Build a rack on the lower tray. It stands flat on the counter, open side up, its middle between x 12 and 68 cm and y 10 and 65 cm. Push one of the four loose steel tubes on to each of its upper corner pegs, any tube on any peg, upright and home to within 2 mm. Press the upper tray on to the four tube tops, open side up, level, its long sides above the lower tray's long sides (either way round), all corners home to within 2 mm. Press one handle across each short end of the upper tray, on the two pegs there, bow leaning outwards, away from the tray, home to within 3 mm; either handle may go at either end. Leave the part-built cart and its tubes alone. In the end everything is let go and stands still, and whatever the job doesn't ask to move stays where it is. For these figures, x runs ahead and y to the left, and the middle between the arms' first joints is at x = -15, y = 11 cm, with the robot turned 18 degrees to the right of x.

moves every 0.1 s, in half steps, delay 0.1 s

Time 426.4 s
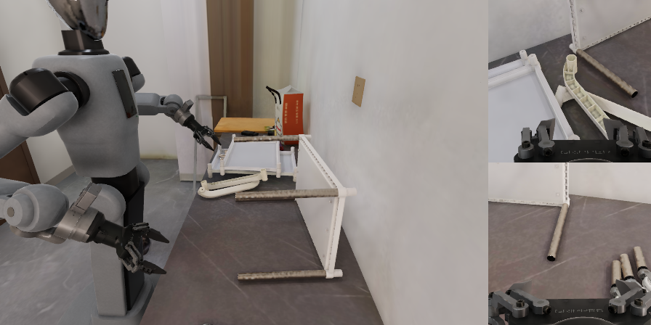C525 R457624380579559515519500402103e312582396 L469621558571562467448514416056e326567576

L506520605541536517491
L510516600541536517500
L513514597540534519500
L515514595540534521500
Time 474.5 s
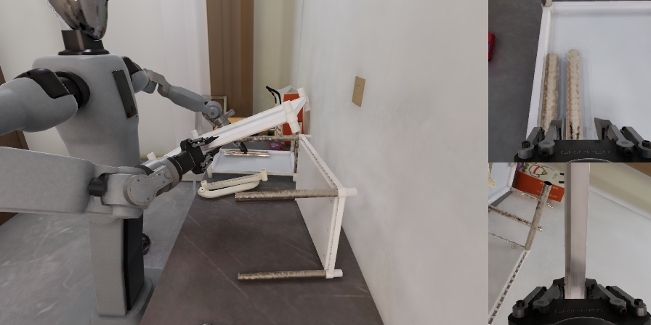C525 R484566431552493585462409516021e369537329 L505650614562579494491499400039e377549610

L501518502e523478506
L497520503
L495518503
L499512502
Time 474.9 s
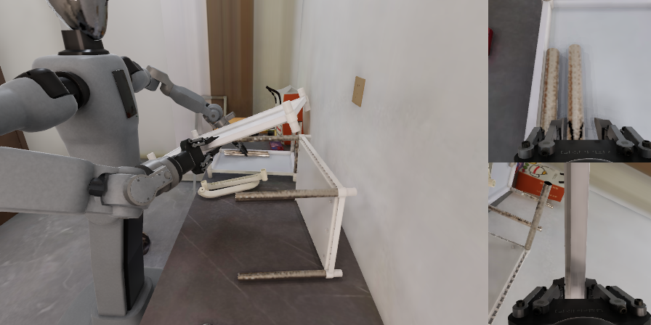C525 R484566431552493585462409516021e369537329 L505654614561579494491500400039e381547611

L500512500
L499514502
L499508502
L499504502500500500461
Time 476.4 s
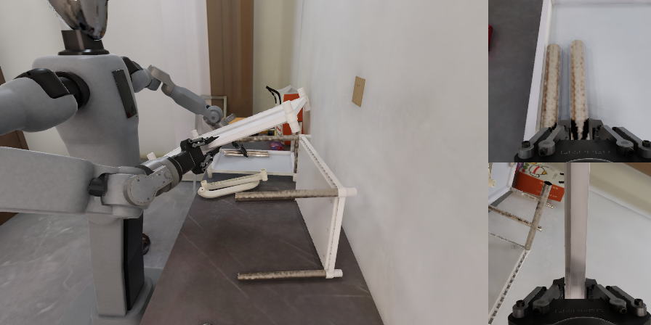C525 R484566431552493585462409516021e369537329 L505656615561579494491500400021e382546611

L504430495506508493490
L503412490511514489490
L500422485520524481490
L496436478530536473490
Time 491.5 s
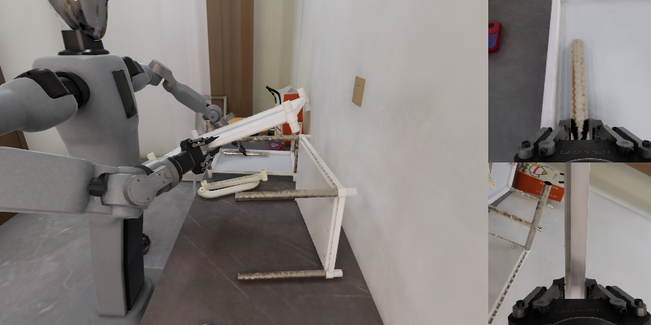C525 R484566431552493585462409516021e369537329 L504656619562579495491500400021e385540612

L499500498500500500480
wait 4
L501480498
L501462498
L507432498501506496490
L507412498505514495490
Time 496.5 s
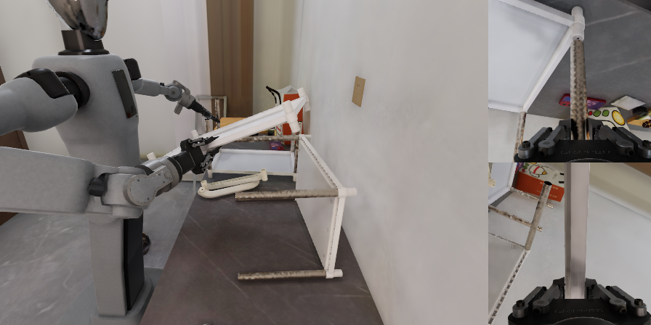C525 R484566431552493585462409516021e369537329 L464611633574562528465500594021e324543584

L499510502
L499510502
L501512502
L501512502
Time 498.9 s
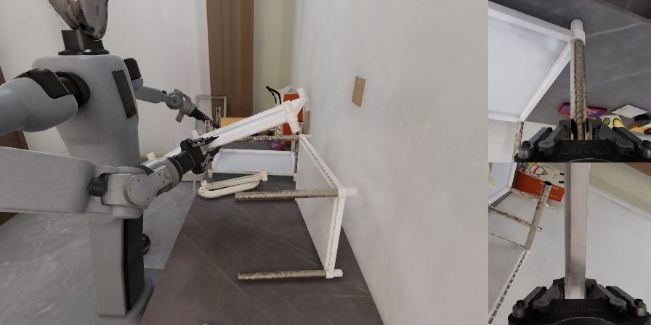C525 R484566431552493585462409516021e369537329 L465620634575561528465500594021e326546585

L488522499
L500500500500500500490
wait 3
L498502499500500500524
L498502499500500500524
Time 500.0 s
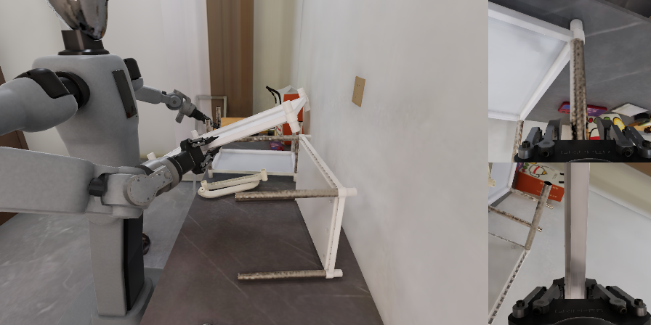C525 R484566431552493585462409516021e369537329 L465621634575560528465500594043e325547584

hold
R526494495500508515490 L483498493
R553486490500514529490 L464496486
R536480496501510519490 L441492473496498499500
R512484501500502506490 L430486462492498500500
R504494501501500504490 L455482446471492498500
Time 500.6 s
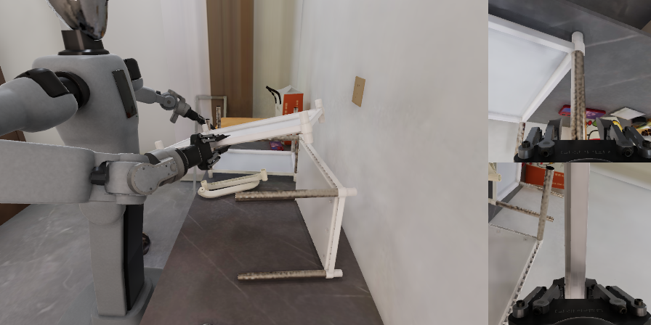C525 R491565429559501581477404517021e369537329 L456620630575560528464502593043e320545579

R509494498499502504490 L489476433454486494500
R509496498499502504490 L527468418450486493500
R508494500501502504490 L543468412450488493500
R508494500 L561462405453492491500
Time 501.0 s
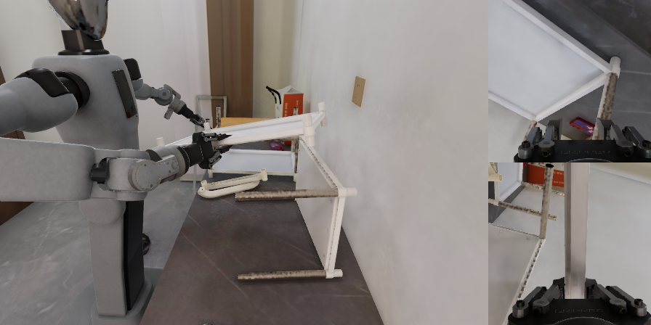C525 R493564428560503580481403518021e369537329 L455616616574565514455533583043e316544573

R506494500499502504490 L562466409454490494500e530492543
R509494498 L569464409455492496500e538476558
R508492500501502504490 L564470412456494500500
R509494498 L565466414456496500500
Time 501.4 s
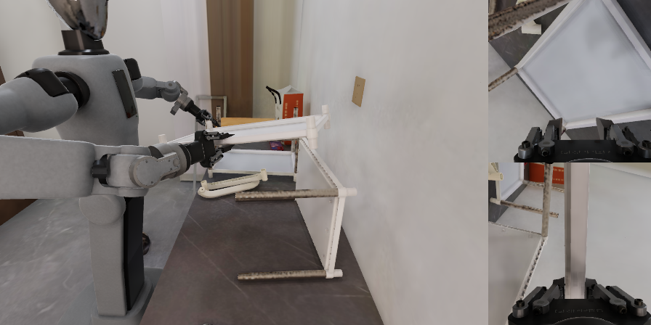C525 R494564428561505579485403518021e370537329 L468610596576564496451562562043e322545581

R506494500499502504490 L567464417456494500500
R509494498498502506490 L566464419458494503500
R509492498501502504490 L565464416459494505500
R509492498 L565462416459492505500
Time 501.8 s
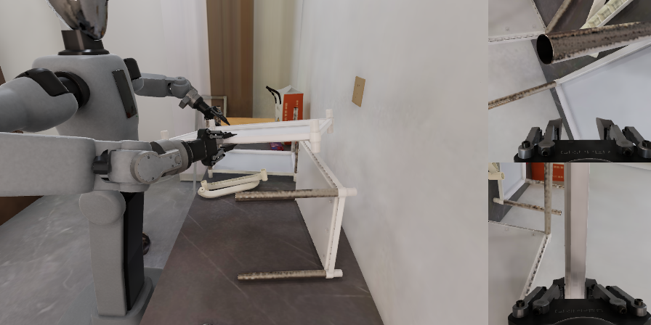C525 R496563427562507578489402518021e370537329 L482603578576562479447577536043e333547592

R509496498499502504490 L564462418459492505500
R509496496498504506490 L559466415459492507500
R507492498 L558466416460490510500
R507492498501502502490 L555464413460490510500
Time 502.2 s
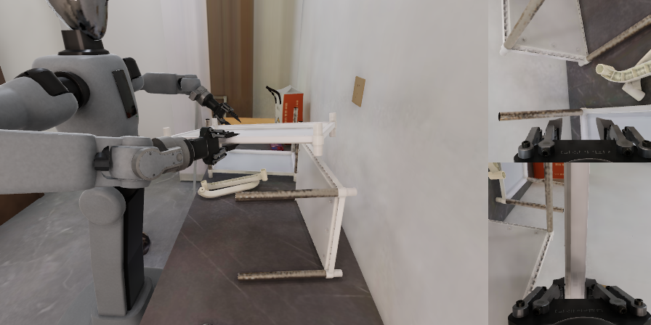C525 R497563427563510577493402518021e371536329 L495594560575556465442581506043e348548602

R509494496501502504490 L554462411460490510500
R509494496498502506490 L552462410461488512500
R509492496 L549460412461488512500
R509492496499502504490 L548458409461488512500
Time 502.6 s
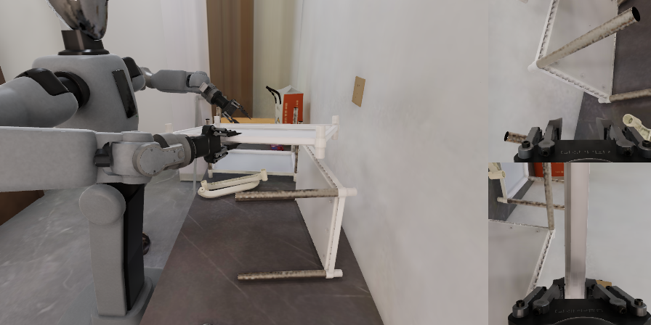C525 R499562426564512576497402518021e371536329 L506586541574550455436574477043e366547608

R509496496 L545458411461488514500
R509494496501502504490 L541456410463488515500
R511494497 L541456412464486517500
R512492495499502504490 L539452411464486517500
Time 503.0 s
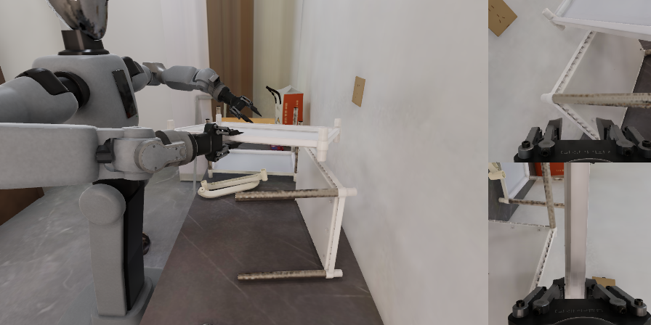C525 R500562426565514575501402517021e372536329 L516576522574544449433555451043e385541612

R510494494499504504490 L537450413464484517500
R507494496 L534450414466482520500
R502496501 L531450411469482523500
R499496502 L531446411468480524500
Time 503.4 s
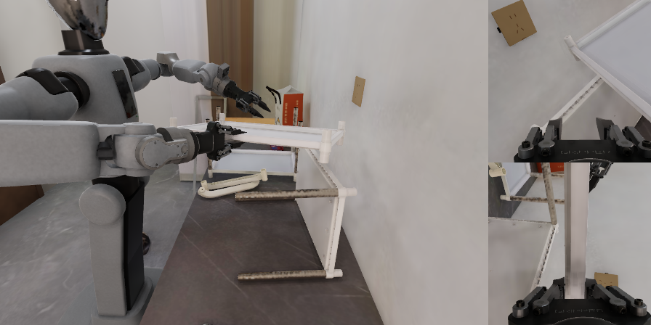C525 R502561425566515574503402518021e373535329 L523566503574540447435528430043e405529610

R500496500 L529448410468476526500
R502496501 L525466418469474529500
R502496501 L518484426471472531500
L511512453479478525500
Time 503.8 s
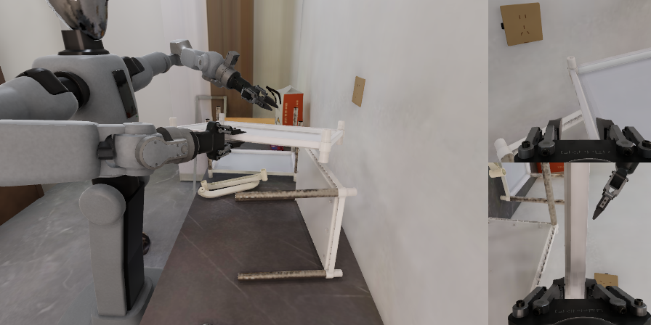C525 R502561425566515574503402518021e373535329 L528557485575544451447496415043e425516602

L504530470487486517500
L503536488493492511500
L500526492
L501516498
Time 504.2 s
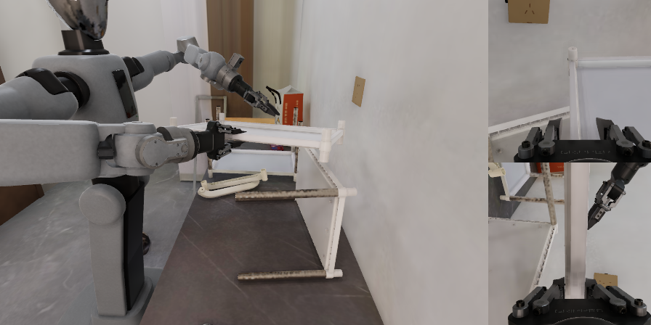C525 R502561425566515574503402518021e373535329 L529561480575547453456483412043e434514597

L499510498
L499504498
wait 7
L498516499
L498530499
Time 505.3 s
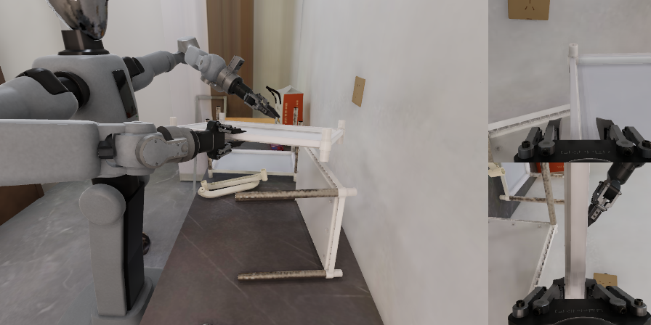C525 R502561425566515574503402518021e373535329 L530563479575547453456483412043e434514597

L495532496
L495524495
L497518497499498502500
L498518499
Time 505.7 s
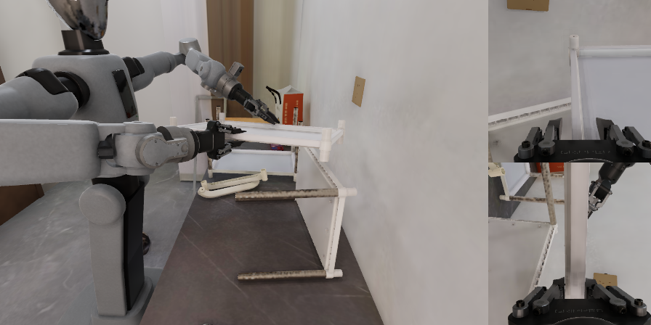C525 R502561425566515574503402518021e373535329 L529569479575547454456482412043e436516596

L499514498
L499512498
L498510499
L498512499
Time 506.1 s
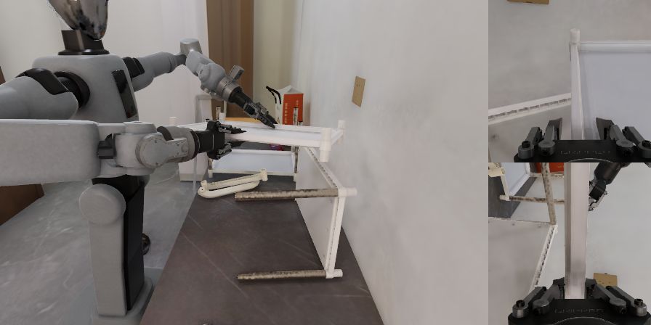C525 R502561425566515574503402518021e373535329 L529571478575548454457482412043e437516596

L498512499
L499510498
L500504500500500500460
L500502500500500500460
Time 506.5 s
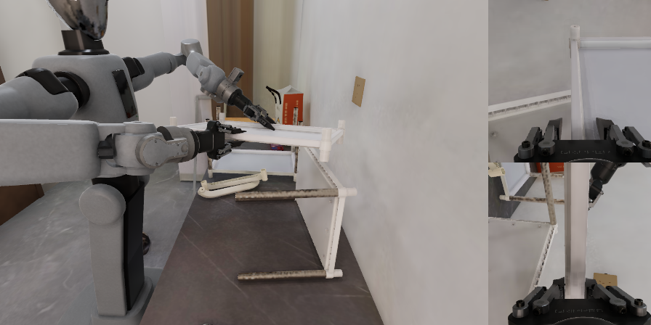C525 R502561425566515574503402518021e373535329 L529573478575548454457482412038e437517595

L499500502500500500469
L497498497500502500488
L497498497500502500488
L497498497500502500488
L497498497
L497498497
L497498495
L497498495
L497498497
L497498497
L497498495
L497498495
L497498495
L497498495
L497498495
L497500497
L497500497
L497498497
L497498497
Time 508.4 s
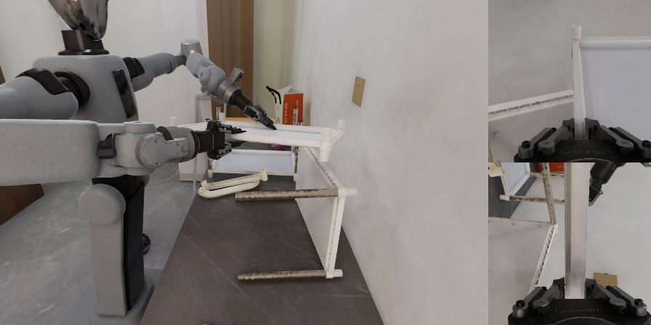C525 R502561425566515574503402518021e373535329 L529573479575548454457482411014e437517596

R500500500500500500540 L499500498
R501500498500500500540 L499500498
R501502498499500502536 L501498498
R498506499499500502516 L505494504
R498508499 L505494504
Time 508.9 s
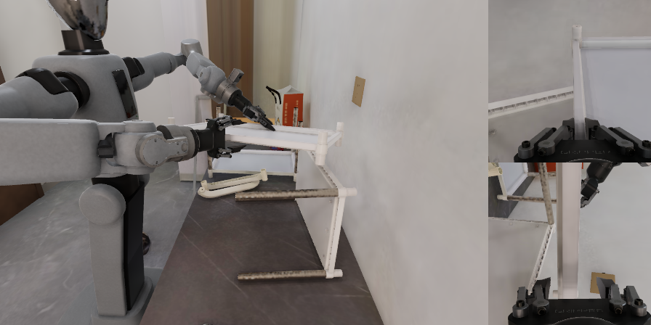C525 R502560425566514574503401517060e373535329 L528574478574549453456482412014e437517595

R498508499 L505494505
R498508499 L505494505
R498508499 L507494506
R499508498 L509494507
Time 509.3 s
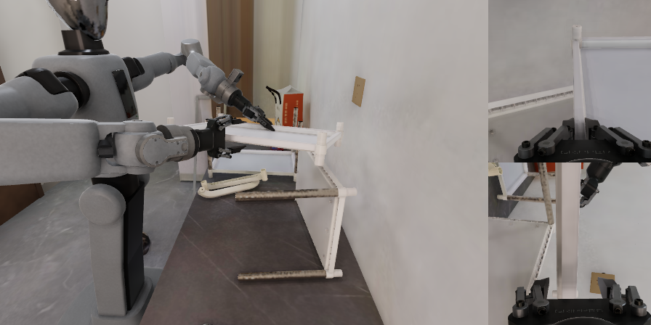C525 R502560425566515574503402517061e372536329 L528574477574549453456482412014e437517595

R498508499 L507494506
R483502481 L507494506
R467498462 L509494507
R464488451 L516496531503494497490
R463486453 L526498557505492495490
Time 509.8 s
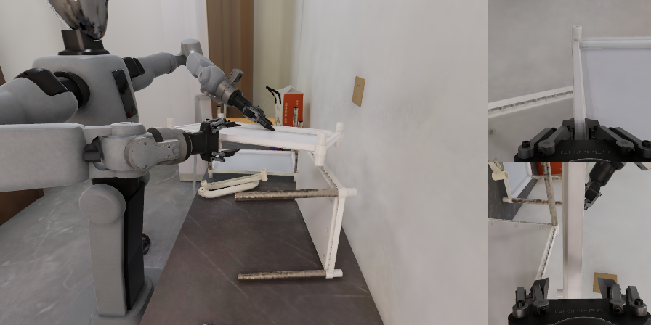C525 R497560421565516574504402518061e365541330 L528574478574549453456483412014e436517596

R463486453 L535506593508490494490
R463486453 L536514611510490492490
R481490472 L530516624508490494490
R497496489 L522512622506490493490
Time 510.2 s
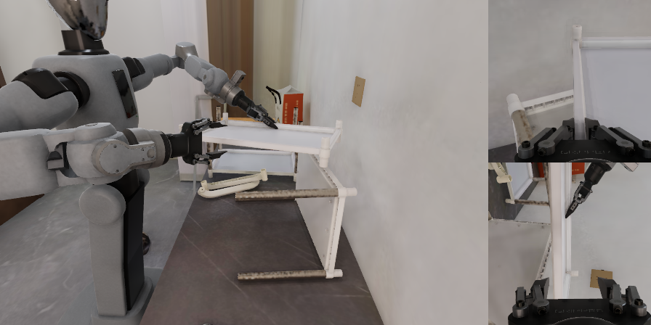C525 R490558412565515574503402518061e353550334 L533578496577549460459491409014e427521602

L519502626504490493490
L514496624504490495490
L513488626501488496490
L511486625501488496490
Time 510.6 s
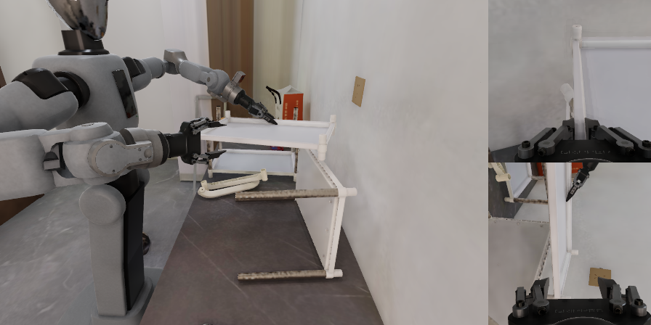C525 R490558412566515574503402517061e352551335 L535579520580549466463496407014e410528609

L511482627501486496490
L511476627501486498490
Re501486498 L509472625502486499490
Re501486498 L508470629502486499490
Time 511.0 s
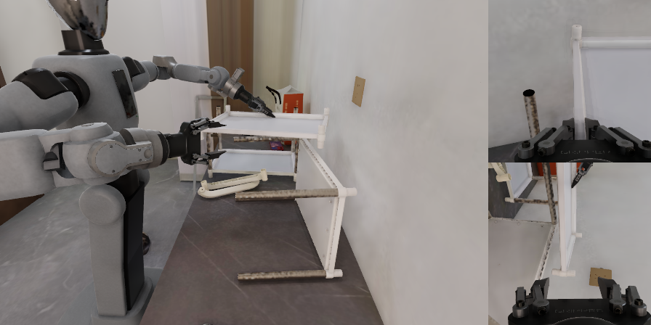C525 R489558411566515574503402517061e352550335 L535578544582550472469498405014e395535612

L500470627501488498490
L498468628501488498490
L492468626501488498490
L490464628501488498490
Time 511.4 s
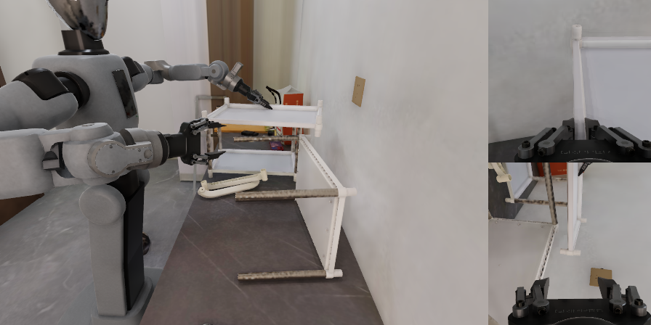C525 R489558411566515574503402517061e352549335 L533574567583551478475499403014e384541612

L486466627501488498490
L482464626501488498490
L478466625501488498490
L476470626501488498490
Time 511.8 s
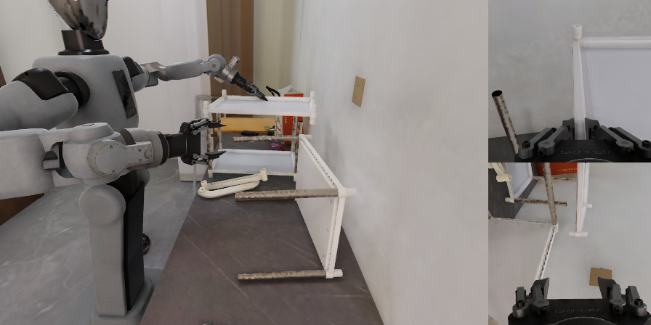C525 R490558411566515574503402517061e352549335 L529569590584552484481500402014e377543611

L471476629500488500490
L469478628500488500490
Re501488498 L467492626500488500490
Re501486498 L464508623498490499490
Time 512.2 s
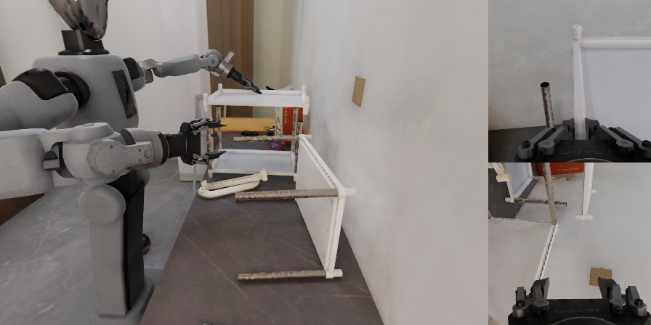C525 R490558411566515574503402517061e352549335 L523566613584553489486501401014e371540611

L477528583498492499490
L489538547499494498490e486476498
L499540512e490474499
L496532513
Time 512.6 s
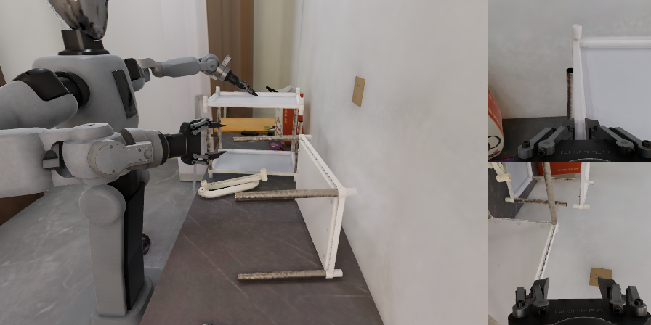C525 R490558411566515574503402517061e352547334 L519573626584553490489500401014e368538610

L499514512
L500504508
L502494509
L500494508
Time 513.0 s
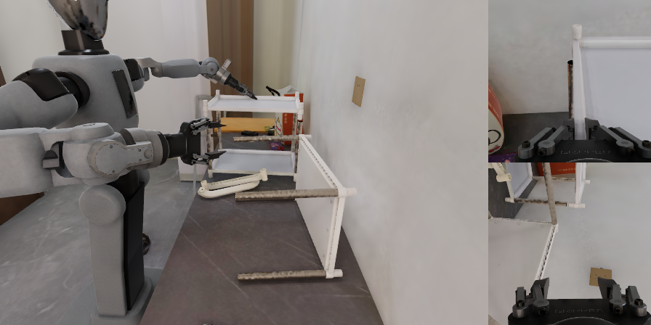C525 R490558411566515574503402517061e352547334 L519576626584554491489500401014e368537610

L500494508
L500494508
L500494508
L500494508
L500494506
L501496504
L501496502
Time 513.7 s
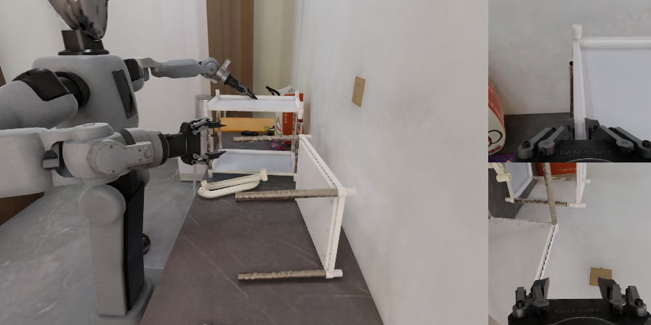C525 R490558411566515574503402517061e352547334 L519576627584553491490500401014e367537610

L501496502
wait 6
L500504500
L501510502
L499516504499498502490
L499518504
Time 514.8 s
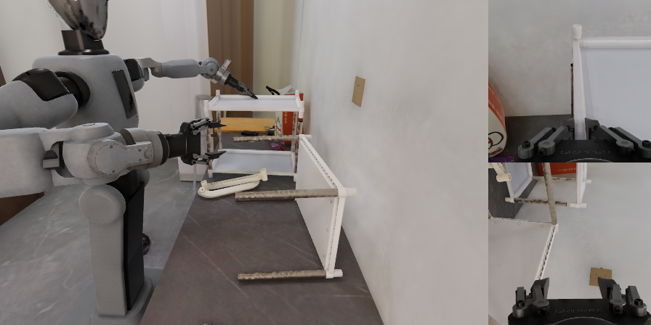C525 R490558411566515574503402517061e352547334 L519576628585552492490500400014e368537610

L499512498
L499506498
L499504498
L499504498
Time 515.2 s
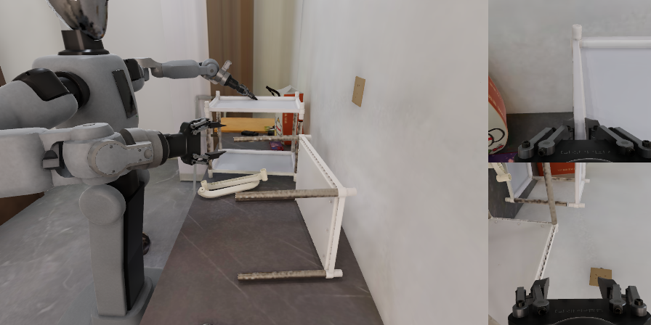C525 R490558411566515574503402517061e352547334 L519577628585553492491500400014e368537610

L499504498
L499504498
L499504498
L499504498
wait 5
L500504500
L501510498
L501510498498500501490
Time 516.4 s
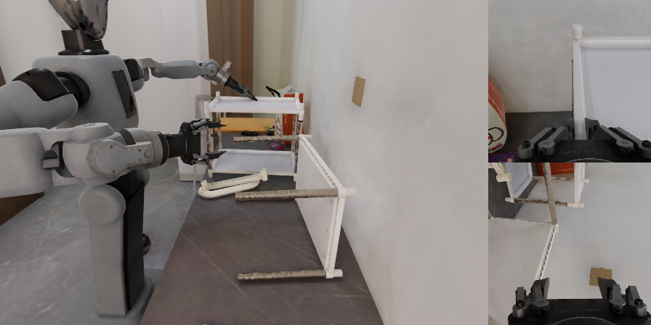C525 R490558411566515574503402517061e352547334 L519578628584553492491500400014e368537610

L500510500
L499510502
L499510502
L499512502
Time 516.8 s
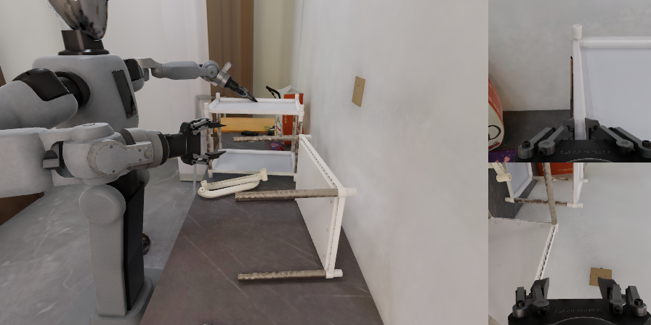C525 R490558411566515574503402517061e352547334 L519580627584553491490499400014e368537610

L499514504
L499516504
L497520503
L499518502
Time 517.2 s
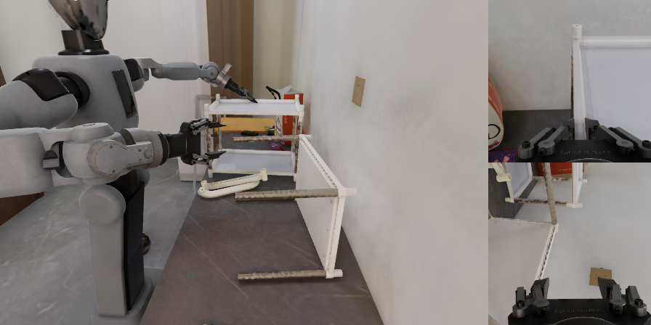C525 R490558411566515574503402517061e352547334 L519581627584553491491498400014e368537610

L499518502
L502512501
L502512501
L502512501
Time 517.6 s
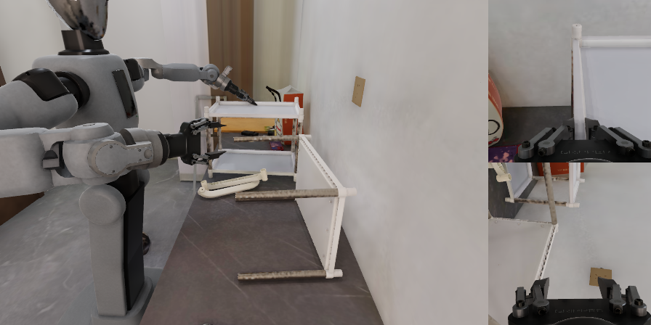C525 R490558411566515574503402517061e352547334 L519585628584553491491498400014e368537610

L500508500
L499506502
L499506502
L498506501
L498506499
L498506499
L498506501
L498506501
L498506501
L498506501
L498506501
L498506499
L498506499
L498506501
L499506502
L498506499
L498506499
L498506499
L498506499
L498506499
L498506499
L498504499
L498504499
L500504500500500500524
L500502500500500500524
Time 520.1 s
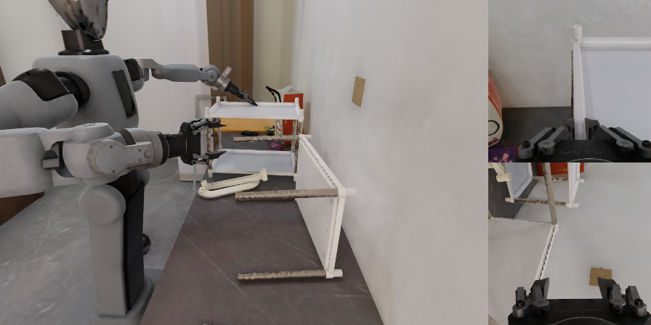C525 R490558411566515574503402517061e352547334 L519585628585553491491498400015e368537610

L498486501500500500519
L498470501500500500506
L499452481
L500440461502500494500
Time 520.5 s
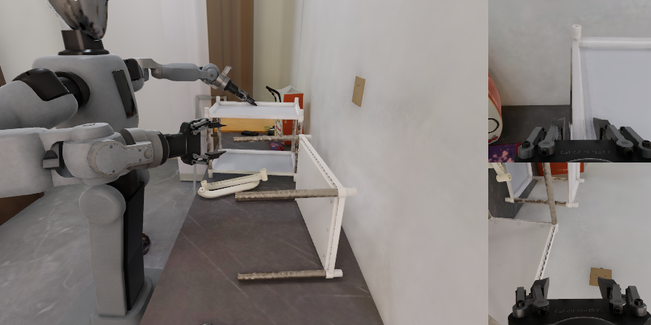C525 R490558411566515574503402517061e352547334 L518583627584554491491498400036e367537610

L499458437502502492500
L495478426502502492500
L494490430502502494500
L494490430500504494500
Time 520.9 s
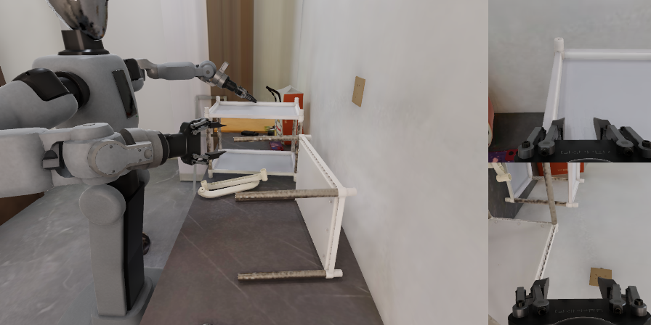C525 R490558411566515574503402517061e352547334 L517578616585552492491499400036e362538609

L493490428500502494500
L493492434502502494500
L494494430502504494500e485492496
L494496430502502494500e485492496
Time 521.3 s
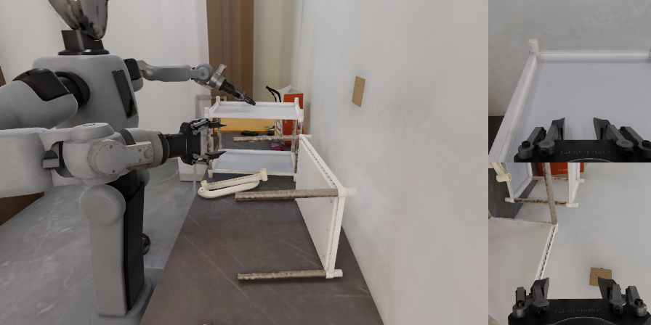C525 R490558411566515574503402517061e352547334 L515578602587549491490499400036e359539607

L494498440
L498516462
L502534486
L501536498
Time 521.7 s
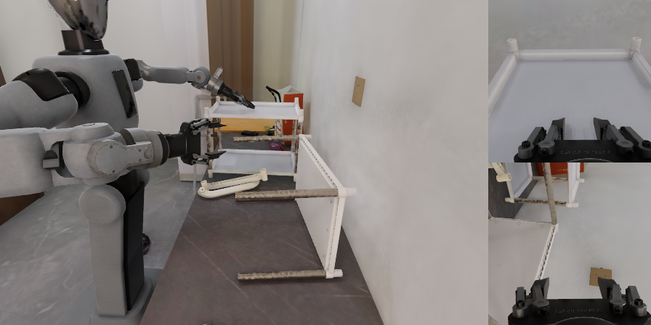C525 R490558411566515574503402517061e352547334 L514582593587548490489499401036e357538607

L500526500
L497520503
L491526504
L486534505e491512495
